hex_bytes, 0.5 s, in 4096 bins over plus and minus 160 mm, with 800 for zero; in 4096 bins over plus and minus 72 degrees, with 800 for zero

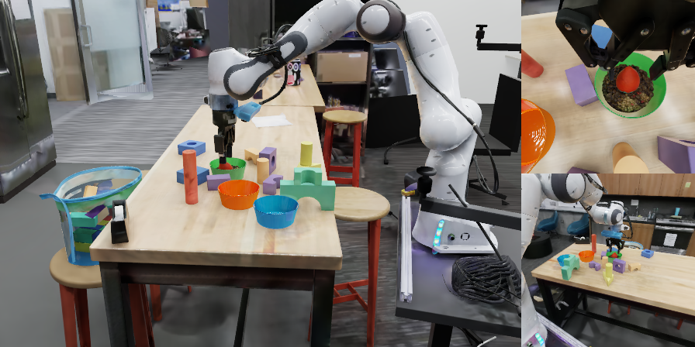R -110 502 1425, 1 100 0, 24 0 97, 61. Camera 569, 0 36 93, 100 0 0

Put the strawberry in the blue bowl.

8057FD92D7FD7FE8015C8
